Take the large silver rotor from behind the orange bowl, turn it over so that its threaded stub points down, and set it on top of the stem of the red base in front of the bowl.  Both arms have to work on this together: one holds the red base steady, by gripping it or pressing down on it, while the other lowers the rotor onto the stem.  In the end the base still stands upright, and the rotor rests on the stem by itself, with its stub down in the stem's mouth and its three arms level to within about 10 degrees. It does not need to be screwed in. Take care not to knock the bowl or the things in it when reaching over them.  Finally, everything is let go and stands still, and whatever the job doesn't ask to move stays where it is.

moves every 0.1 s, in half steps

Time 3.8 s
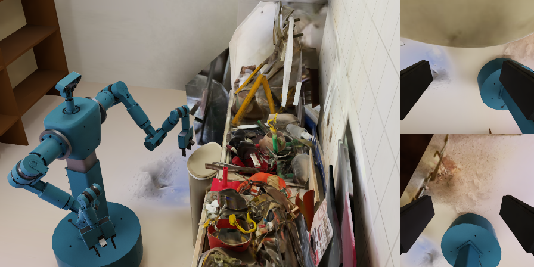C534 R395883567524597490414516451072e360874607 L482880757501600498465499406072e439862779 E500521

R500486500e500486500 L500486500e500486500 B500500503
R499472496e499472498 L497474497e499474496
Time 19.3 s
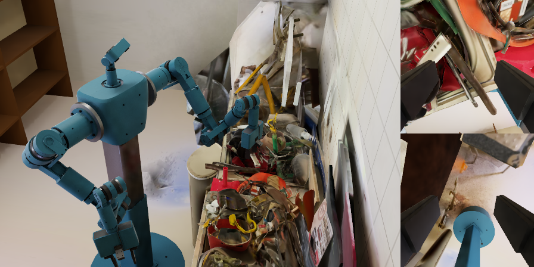C534 R438807490522596485405518473051e414799537 L567805652501600498444499417052e530787684 E521548

R548476532503498487466 L517494484497498497477
R570466546506498482482e522484514 L528490477497498495492
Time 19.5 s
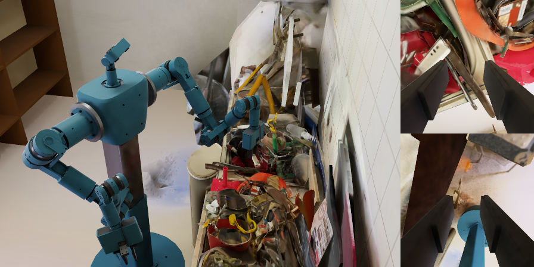C534 R444805494528595488407524473027e417797539 L569805650502600497445498417037e531786683 E521548

R587456558509498477500e527480521 L535490474496498493500
R594450563509496475500 L538488469496498493500
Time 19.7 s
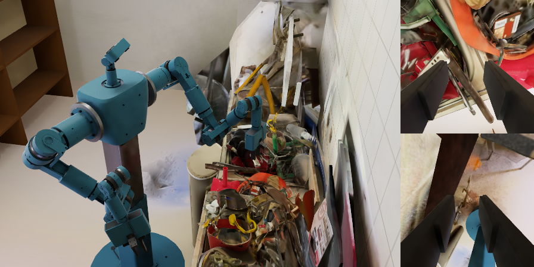C534 R453800500536593491409532474025e420795542 L573804647505600495445498416037e532785682 E521548

R600448570508496474500 L538488469496498493500
R600448570508498474500 L540488468496498491500e519480504
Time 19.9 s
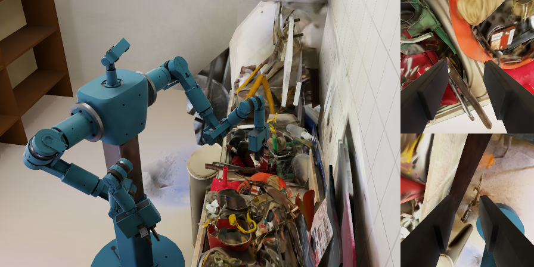C534 R465793508546589494414543474025e423793545 L577803643508599493446499416037e534782682 E521548

R598450570509496475500 L540488468496498491500e519480504
R597452568509496475500 L540490470496496491500
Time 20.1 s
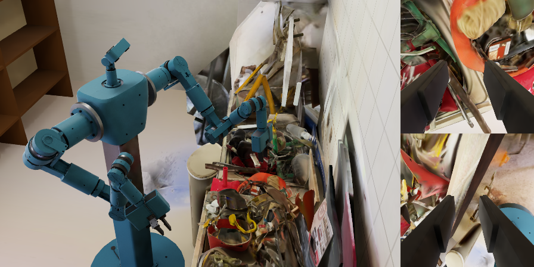C534 R476787515555583498419553476025e423792545 L582802639512599492446499416037e536780682 E521548

R596456571508496474500e489506496 L540492470496496493500
R592460574508496474500e485510499 L540494470496498493500
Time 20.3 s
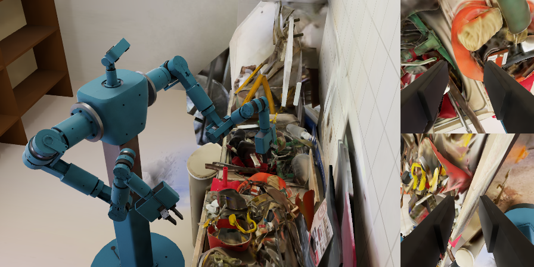C534 R487782524564577501426562477025e422793545 L586801636515598490447500415037e537779681 E521548

R590466580508496474500 L542498470496498493500
R589470585510496473500 L543502472496498493500
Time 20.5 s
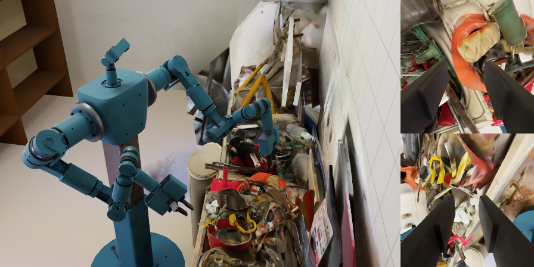C534 R497778532572569505433571478025e420795547 L591801633518598489448500414037e538777681 E521548

R588476591510496471500e468522513 L543506472496498493500
R585482594510498471500e462526513 L543508474496498493500
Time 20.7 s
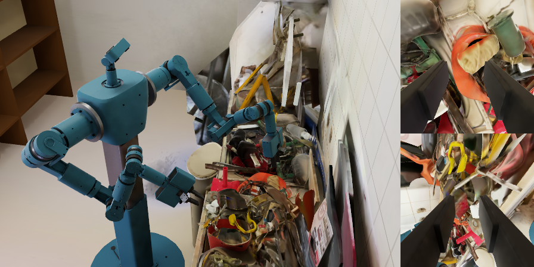C534 R507775543580560509442579481025e416797549 L596802629521597487449500414037e539776680 E521548

R577492597510496471500 L544510476496498493500
R576496602510496471500 L542514476497498495500
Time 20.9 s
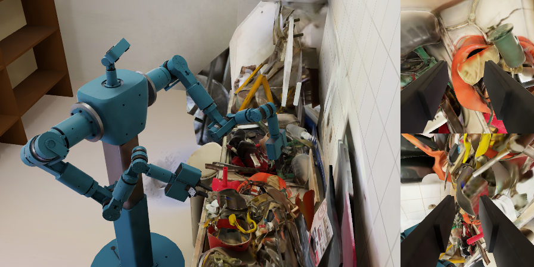C534 R516773553586550512452586484025e412800553 L601804627523596486450500414037e540774680 E521548

R573502607510498473500e456524524 L542516476497498495500
R567508608510496471500e457522520 L542518478497498495500
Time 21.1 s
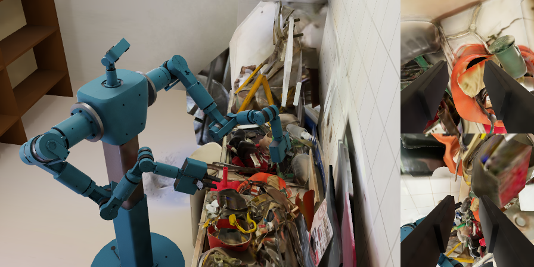C534 R524773565591539515463592487025e408802557 L605806624526596485450500413037e540773679 E521548

R564514611510496471500 L542520478497498495500
R562518611510496473500 L543522480497498495500
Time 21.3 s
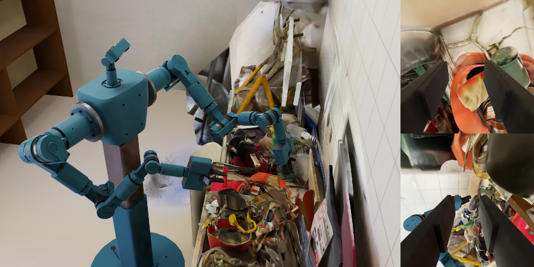C534 R531774576595527517474596491025e403804560 L610808622528595484451500413037e541772679 E521548

R562520613510496471500e483506514 L541520481497500495500
R562520611510496471500e498498500 L541522481499500494500
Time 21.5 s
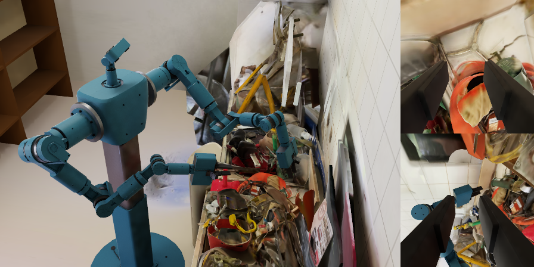C534 R538775589597515519486599496025e402804562 L615810620530594483451500413037e542771678 E521548

R553518601507496476500 L537518481499498494500
R550516585505498478500 L531516485
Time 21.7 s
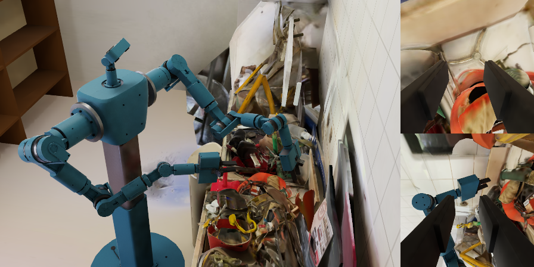C534 R544777598598506519494600500025e403804562 L619812618532593483452501412037e542769678 E521548

R534512560503498485500e531484481 L520512489498500498500
R521504538500498490500e528486479 L513506495
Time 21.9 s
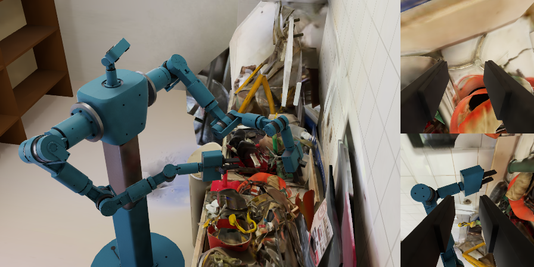C534 R547778604598501520499600501025e406802561 L621813617533593482452500412037e543768677 E521548

R510504516 L506502499
hold
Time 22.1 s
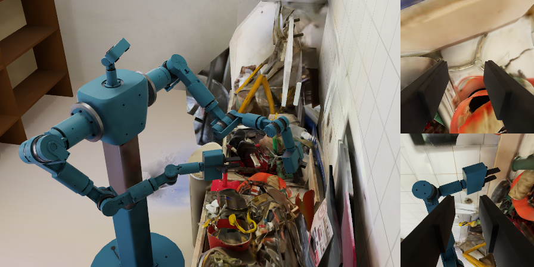C534 R548778606598499520500600501025e408801560 L622814617532593482452500412037e543768677 E521548

hold
hold
L499512494
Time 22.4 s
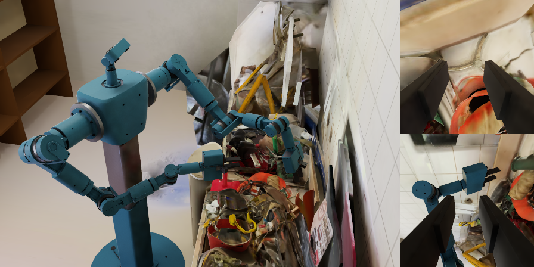C534 R548778606598499520500600501025e408801560 L622814617533593482452500412037e543768677 E521548

L497524488
L493552479
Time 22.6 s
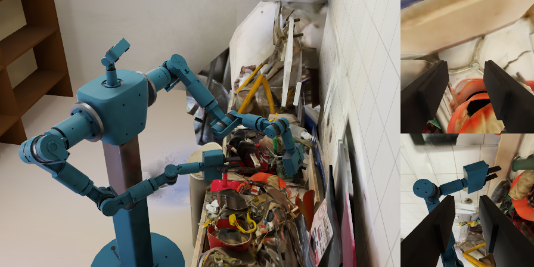C534 R548778606598499520500600501025e408801560 L622817615533592481451500413037e542768676 E521548

L491574469
L495564477
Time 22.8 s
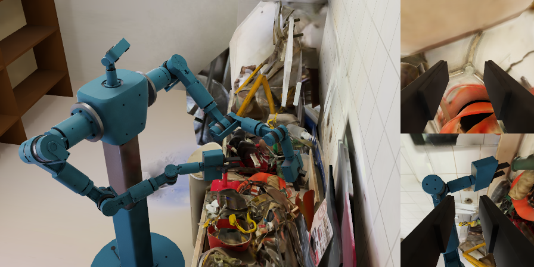C534 R548778606598499520500600501025e408801560 L621824611533593481451500413037e541770674 E521548

L501546485
L503528493
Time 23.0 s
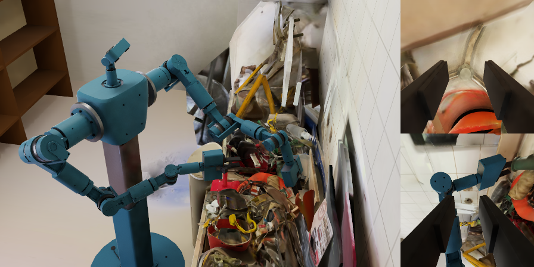C534 R548778606598499520500600501025e408801560 L621830611533593482451500413037e540770673 E521548

L502512498
L502504500
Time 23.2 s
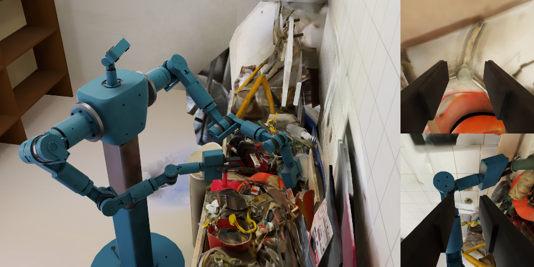C534 R548778606598499520500600501025e408801560 L621831610532593482451500413037e540770673 E521548

hold
hold
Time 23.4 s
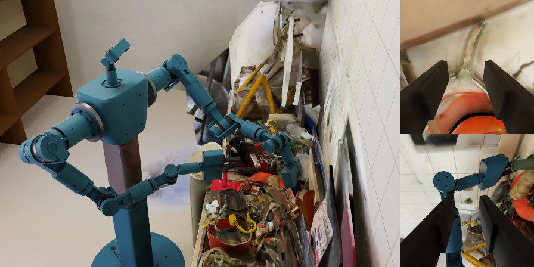C534 R548778606598499520500600501025e408801560 L621831610532593482452500413037e540770673 E521548

hold
L500500500500498498464
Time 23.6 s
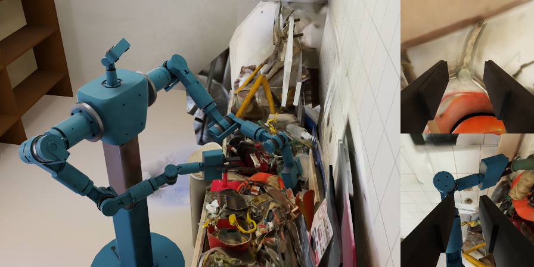C534 R548778606598499520500600501025e408801560 L622831610533593482452500412030e540770673 E521548

L500500500500498500464
L498502500500500500477
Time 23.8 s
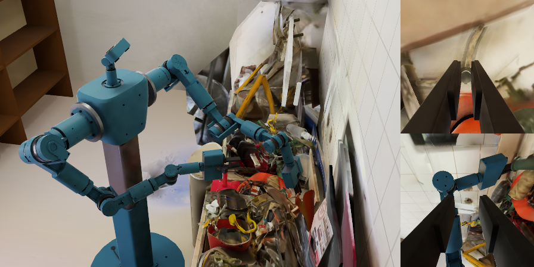C534 R548778606598499520500600501025e408801560 L622830610533592482452500412010e540770673 E521548

L500500500500500500491
L500500500500500500491
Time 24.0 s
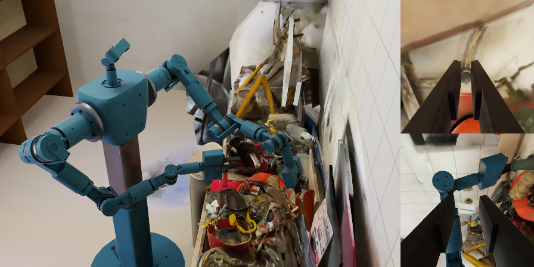C534 R548778606598499520500600501025e408801560 L622830610533592482452500412010e540770673 E521548

L500498500500500500491
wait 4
L497498495500494500491
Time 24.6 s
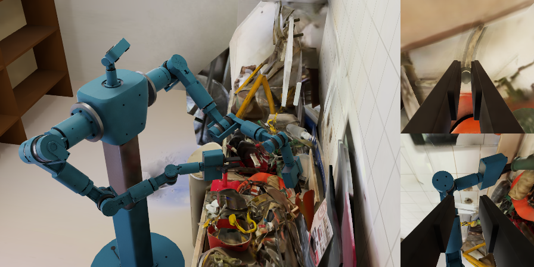C534 R548778606598499520500600501025e408801560 L622830610534593482453500412010e540770673 E521548

L494496491500488500491
L485490479500478500491
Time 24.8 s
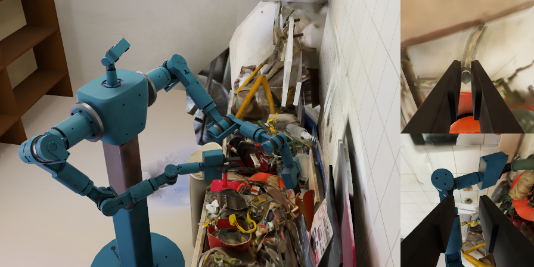C534 R548778606598499520500600501025e408801560 L620830609534593485459500409010e538770670 E521548

L479488470500468500491
L478486464500464500491
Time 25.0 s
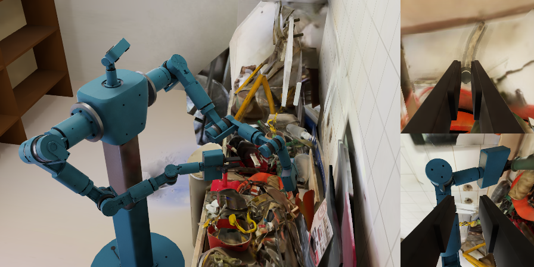C534 R548778606598499520500600501025e408801560 L618830606536593490472500404010e536768666 E521548

L476484464500462500491
L478474466500468500491
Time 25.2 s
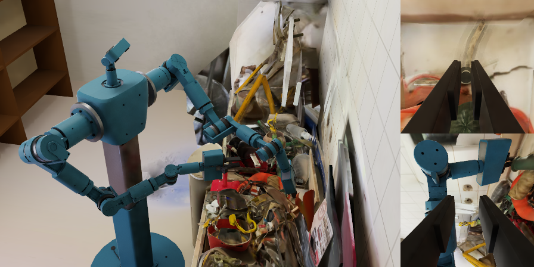C534 R548778606598499520500600501025e408801560 L615828602537593495486500401010e535765660 E521548

L481464469500474500491
L488446482500488500491
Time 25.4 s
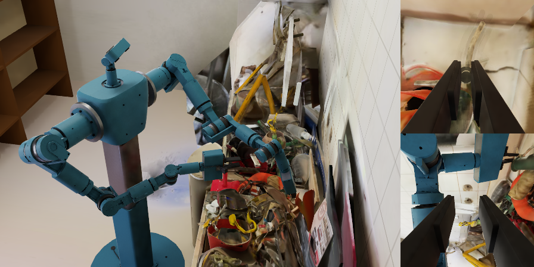C534 R548778606598499520500600501025e408801560 L613823599537593498494500400010e534761656 E521548

L495430489500502500491
L496408493500508498491e523476511
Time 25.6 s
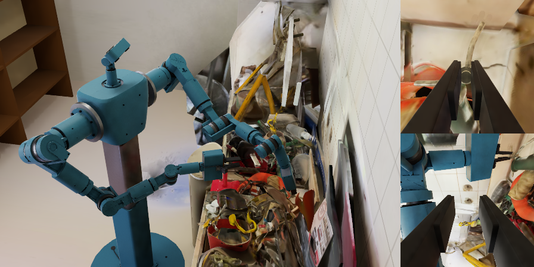C534 R548778606598499520500600501025e408801560 L612815598537593498493500400010e535758655 E521548

L491390498500512498491e528474516
L476406501500534498491
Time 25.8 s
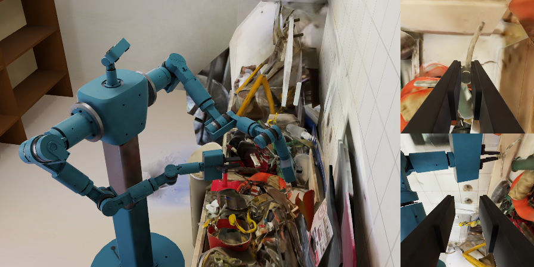C534 R548778606598499520500600501025e407801560 L611803598537593494484500401010e538757658 E521548

L453430500498554498491
L443448501498562498491
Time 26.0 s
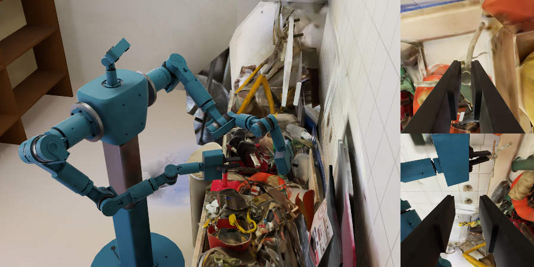C534 R548778606598499520500600501025e407801560 L605795598535593486462500407010e539761662 E521548

L441458503500566500491
L441460503500566500491
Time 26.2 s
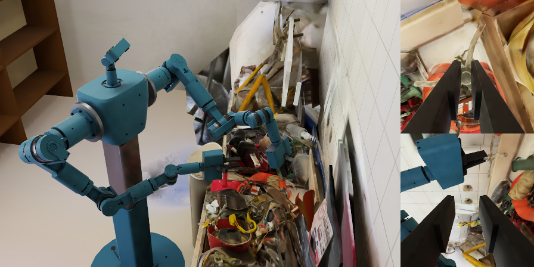C534 R548778606598499520500600501025e407801560 L598791598530593477439500421010e540763666 E521548

L441460503498564500491
L439460504498566500491
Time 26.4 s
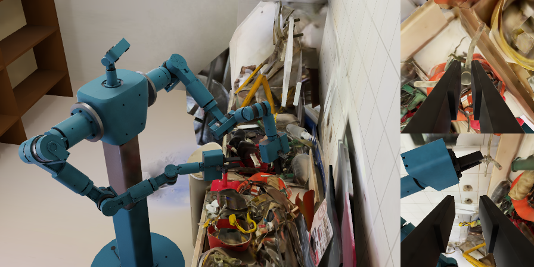C534 R548778606598499520500600501025e407801560 L591787598523593470421500439010e542764670 E521548

L440460505500566498491
L440460505500566500491
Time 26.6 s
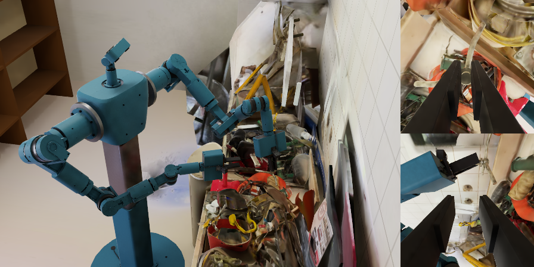C534 R548778606598499520500600501025e407801560 L583784599514593466408500462010e544763672 E521548

L437460504500566500491
L441458503500562500491
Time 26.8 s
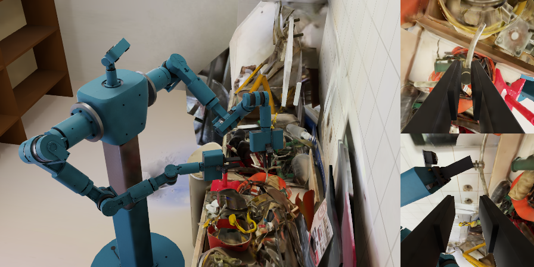C534 R548778606598499520500600501025e407801560 L576780599505593464401500487010e546760674 E521548

L446460504500560500491
L462470503498544500491
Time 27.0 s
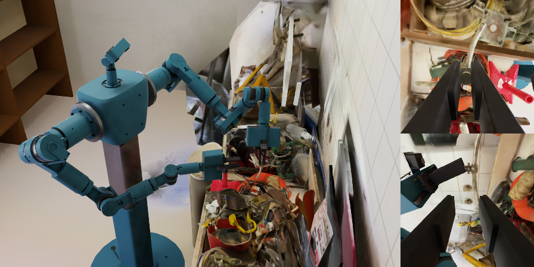C534 R548778606598499520500600501025e407801560 L571776599497593463400500508010e548757674 E521548

L478482501498526500491
L490492502500512500491
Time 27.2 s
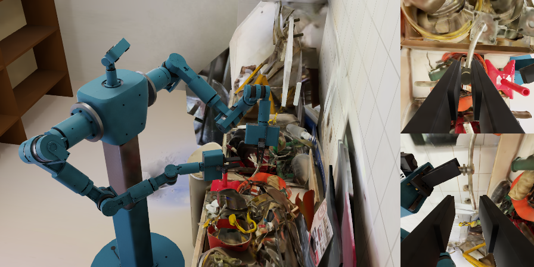C534 R548778606598499520500600501025e407801560 L569774599494593463401500516010e548756674 E521548

hold
hold
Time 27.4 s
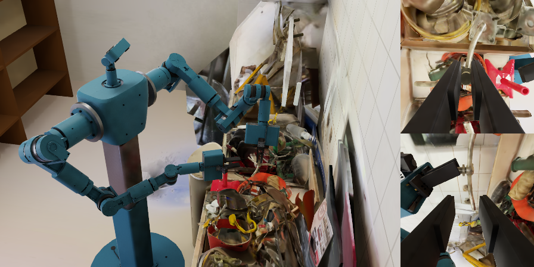C534 R548778606598499520500600501025e408801560 L568774600494593463401500516010e548756674 E521548

hold
R511500502
R519502504
